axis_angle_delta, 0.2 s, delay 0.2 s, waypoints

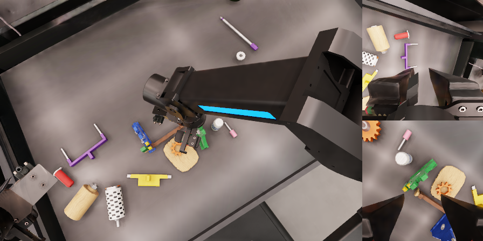R 362 -73 154, -14 -9 -99, -57 82 0, 57. L 444 311 312, 46 6 -89, 88 10 46, 26. Camera 298 22 767, 16 -11 -98, -58 -81 -1

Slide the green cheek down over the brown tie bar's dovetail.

right position: -0.4 0.1 -3.0; rotation: -0.29 0.19 0.94 37.2; gripper: 5.7
left position: 0.0 -0.1 0.0; rotation: -0.16 -0.98 0.14 0.4; gripper: 2.7
